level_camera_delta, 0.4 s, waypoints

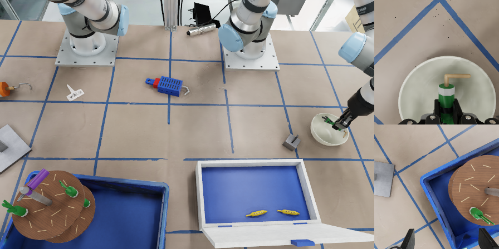R -400 477 140, 4 99 11, 87 1 -50, 78. L 584 725 436, 0 100 0, -67 0 -74, 18. Camera 813, 5 86 50, 100 -6 0

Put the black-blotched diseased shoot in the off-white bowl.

R362528552517515489501 L500500499500500500482
